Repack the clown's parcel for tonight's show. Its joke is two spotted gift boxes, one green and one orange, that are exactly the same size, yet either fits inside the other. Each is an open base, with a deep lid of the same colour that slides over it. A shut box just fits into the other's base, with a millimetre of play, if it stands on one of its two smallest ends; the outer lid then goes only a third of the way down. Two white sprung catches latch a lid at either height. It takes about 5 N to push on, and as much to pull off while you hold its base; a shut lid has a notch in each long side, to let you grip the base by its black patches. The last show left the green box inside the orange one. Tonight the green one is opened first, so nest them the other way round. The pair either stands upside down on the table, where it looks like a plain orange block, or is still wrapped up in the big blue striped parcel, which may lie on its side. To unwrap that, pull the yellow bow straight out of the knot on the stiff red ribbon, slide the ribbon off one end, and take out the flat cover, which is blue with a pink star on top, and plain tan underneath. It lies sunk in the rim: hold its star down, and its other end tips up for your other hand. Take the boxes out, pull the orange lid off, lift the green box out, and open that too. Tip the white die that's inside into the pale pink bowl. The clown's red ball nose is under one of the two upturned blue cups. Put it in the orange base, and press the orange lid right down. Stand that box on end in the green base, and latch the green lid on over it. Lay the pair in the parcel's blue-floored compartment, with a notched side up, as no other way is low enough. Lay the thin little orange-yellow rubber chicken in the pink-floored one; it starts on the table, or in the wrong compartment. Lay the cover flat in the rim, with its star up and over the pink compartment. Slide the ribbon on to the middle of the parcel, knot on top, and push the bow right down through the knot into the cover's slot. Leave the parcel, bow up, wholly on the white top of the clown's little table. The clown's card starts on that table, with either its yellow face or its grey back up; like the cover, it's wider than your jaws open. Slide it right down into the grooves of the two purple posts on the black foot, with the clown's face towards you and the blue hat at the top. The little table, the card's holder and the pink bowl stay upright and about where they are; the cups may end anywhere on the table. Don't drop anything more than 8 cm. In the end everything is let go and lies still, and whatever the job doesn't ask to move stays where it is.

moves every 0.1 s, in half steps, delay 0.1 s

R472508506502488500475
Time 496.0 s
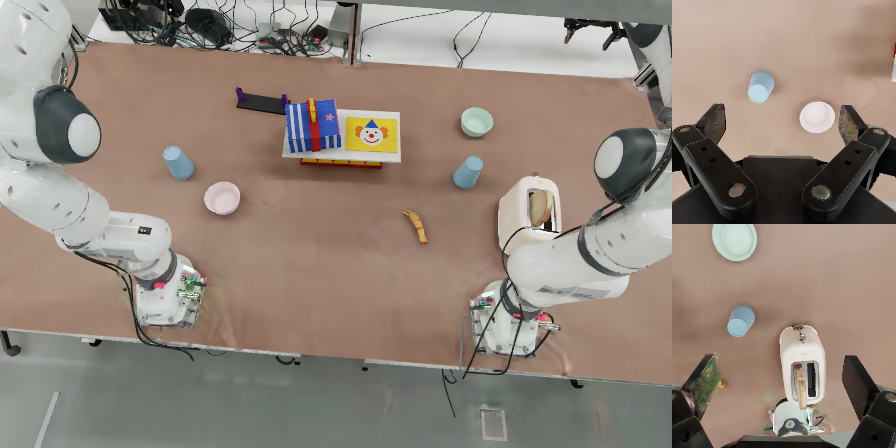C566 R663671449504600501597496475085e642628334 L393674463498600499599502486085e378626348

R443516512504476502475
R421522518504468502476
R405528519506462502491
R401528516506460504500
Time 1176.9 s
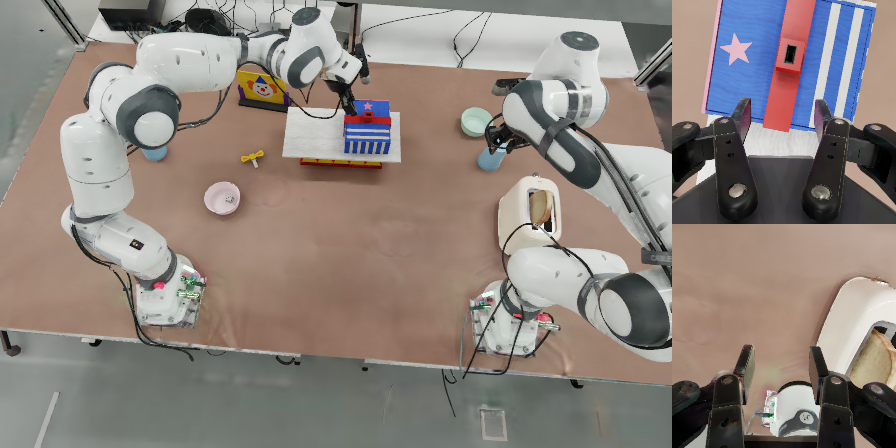C566 R618712398500600500599500512040e632632279 L519735452535593506518499402050e406644375

L405496469477446508500
L408498471477444508500
L409500469479444508500
L410504471479444508500
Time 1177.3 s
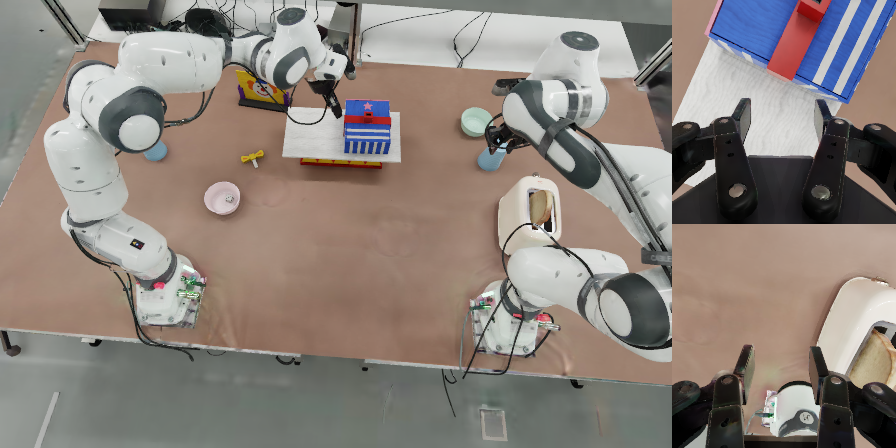C566 R618712398500600500599500512040e632632279 L505736450529595505543491410050e402638370

L412506471479446508500
L412510471481446507500
L414514470480444505500
L416518470482444505500
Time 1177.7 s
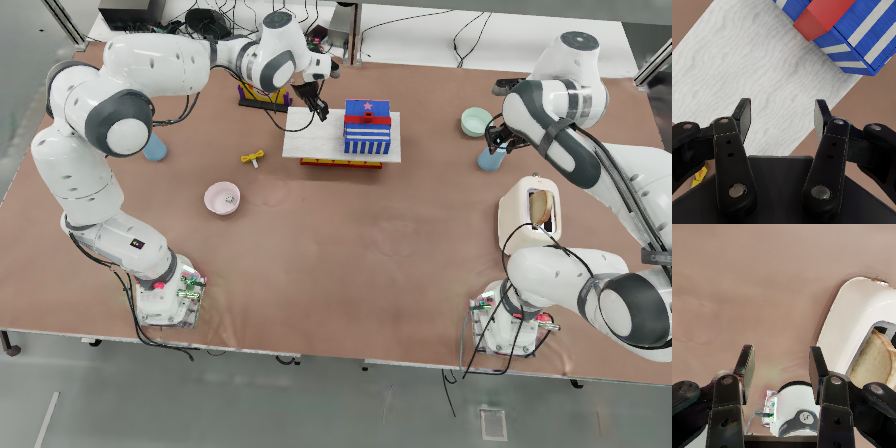C566 R618712398500600500599500512040e632632279 L491739448523597504566488426050e398635365

L416520470482444505500
L418522472484444505500
L420522474486444505500
L422526476488442505500
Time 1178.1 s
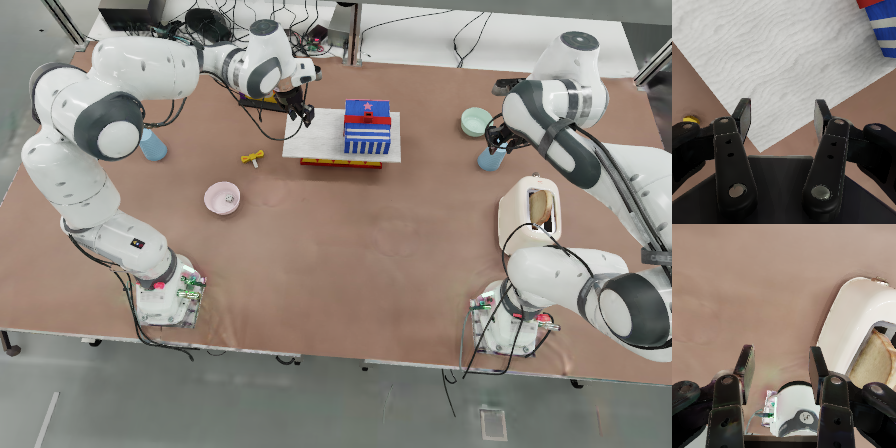C566 R618712398500600500599500512040e632632279 L478745446517599502584487447050e395632361

L422528480490442505500
L449516486494458502500
L449520488496460502500
L447524488496458504500
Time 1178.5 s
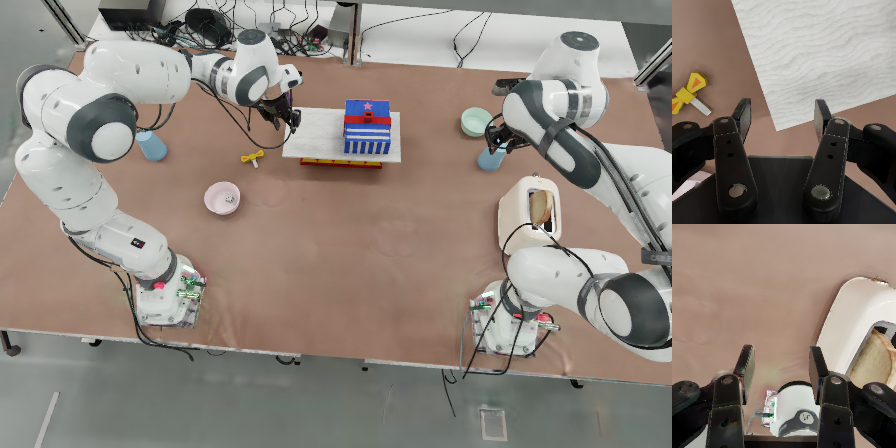C566 R618712398500600500599500512040e632632279 L466751443513599500595488470050e392631359

L459516491498464502500
L451524492498462504500
L443528494498460506500
L452522496500466506500
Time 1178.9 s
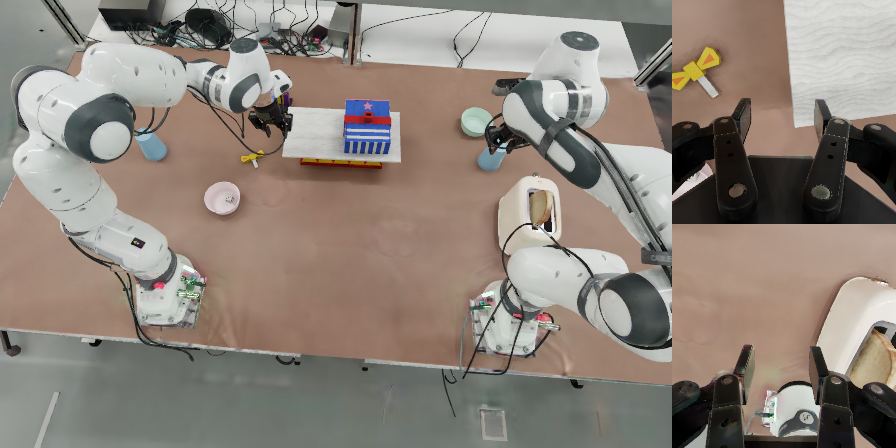C566 R618712398500600500599500512040e632632279 L458757441510599499599490488050e391631359

L448530496500464506500
L446536496500460506500
L452532496500464506500
L448538496501464508500
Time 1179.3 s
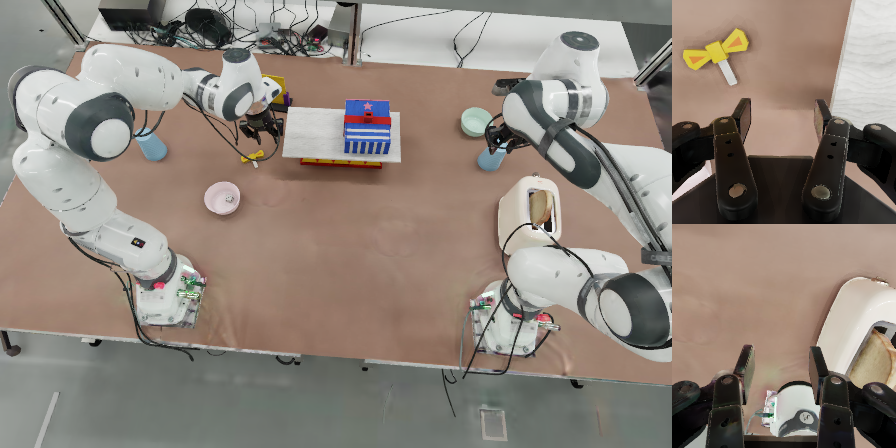C566 R618712398500600500599500512040e632632279 L449764439507600499600493506050e391631359

L446544498501462508500
L454540501502464506500
L458548503502466506500
L464552507500470506500
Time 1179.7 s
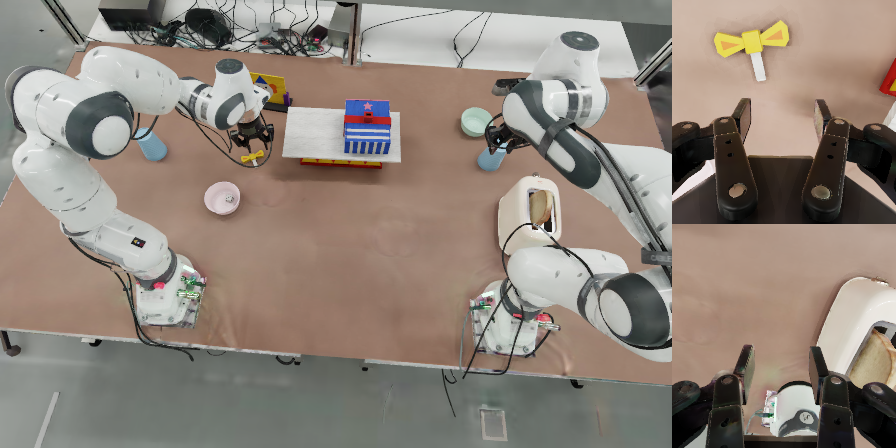C566 R618712398500600500599500512040e632632279 L440771437503600499597497524050e390631360

L471554508500472506500
L481548511500478504500
L491546515500484502500
L501540518502490502500
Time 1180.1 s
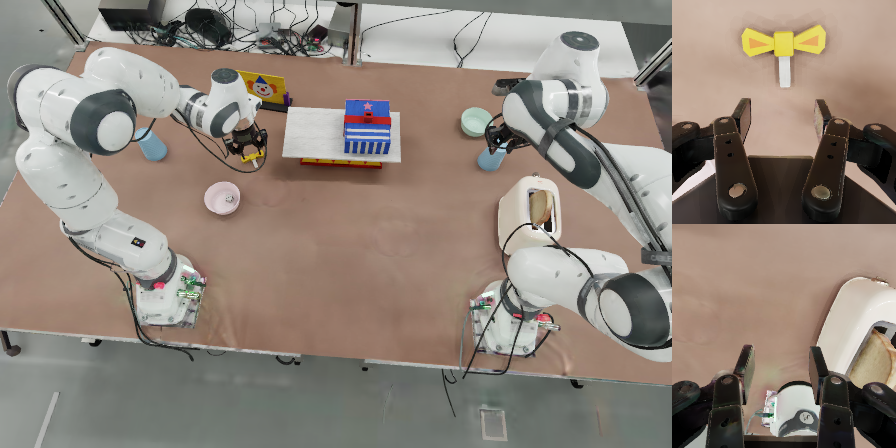C566 R618712398500600500599500512040e632632279 L434777436501600498593500536050e390632362

L505536518502494502500
L507532519
L509528517
L509526519
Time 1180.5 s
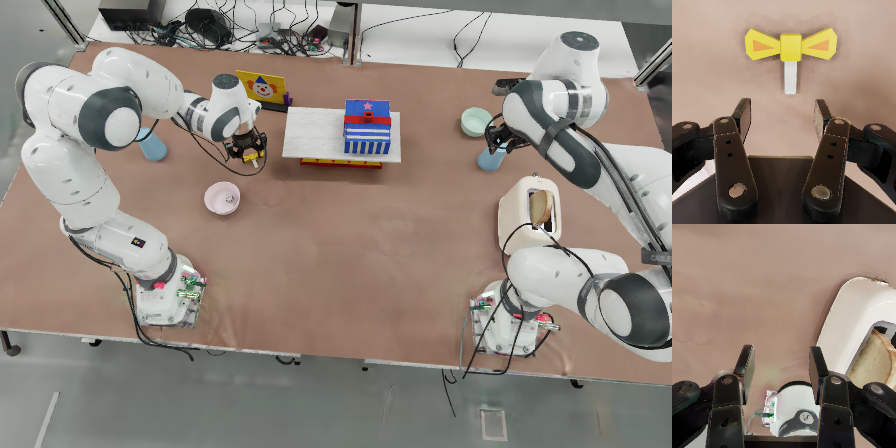C566 R618712398500600500599500512040e632632279 L433782436500600498593500538050e391633365

L509526519
L509526519
L509520519
L509514519
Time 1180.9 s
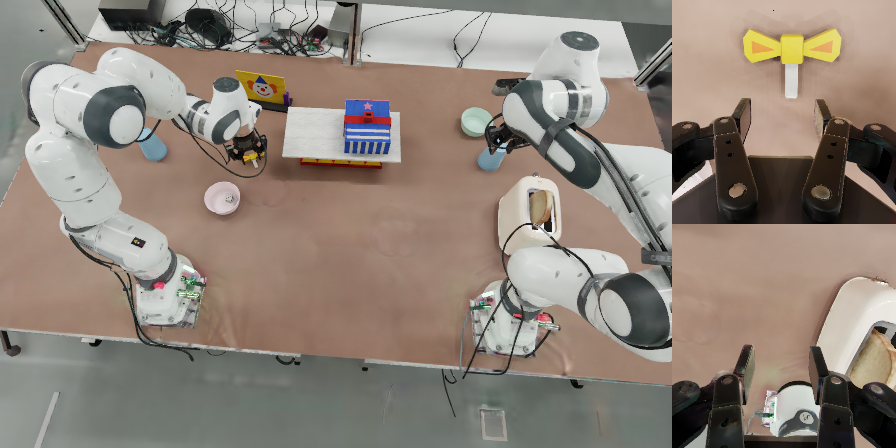C566 R618712398500600500599500512040e632632279 L433785435500600498593500538050e392634367

L509510519
L509506519
L509506519
L509506519
L509506519
L509506519
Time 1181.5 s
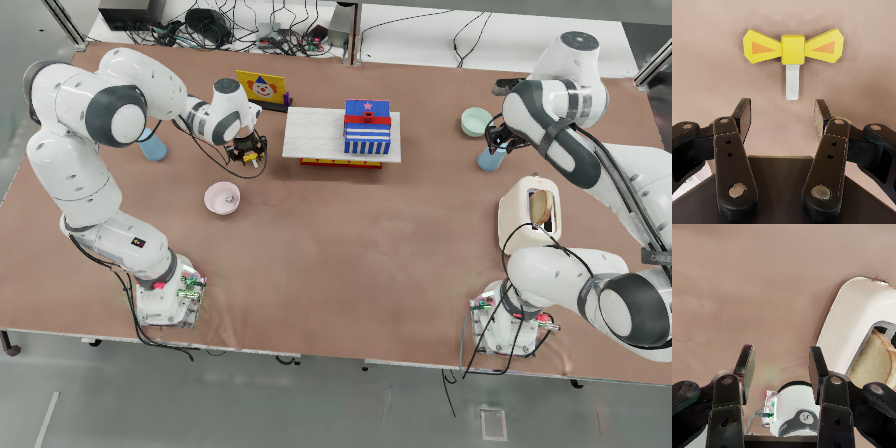C566 R618712398500600500599500512040e632632279 L433786436500600498593500538050e392634368

L511506517
L511506515
L511504511
L509502509
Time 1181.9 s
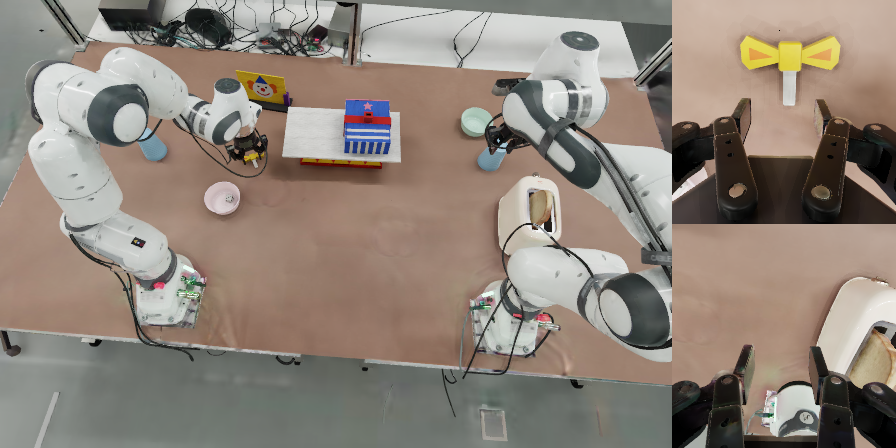C566 R618712398500600500599500512040e632632279 L433786437500600499592500539050e393635368

L509500507
L506500506
L504500502
hold
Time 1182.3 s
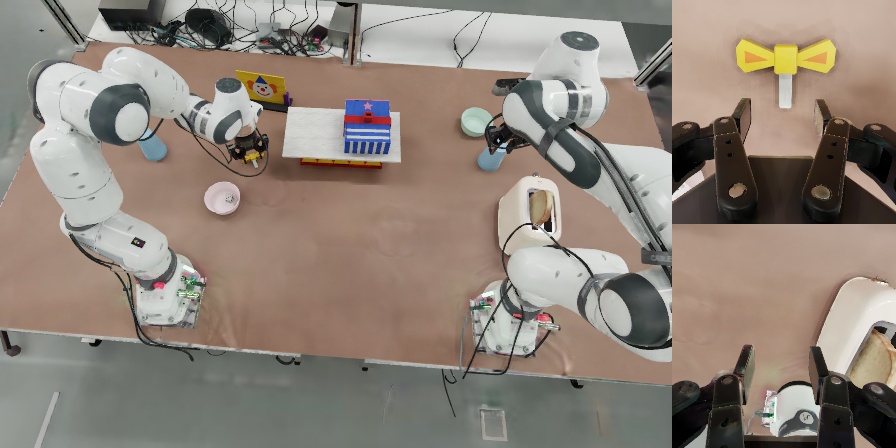C566 R618712398500600500599500512040e632632279 L434786438500600499592500539050e393635369

hold
hold
hold
hold
hold
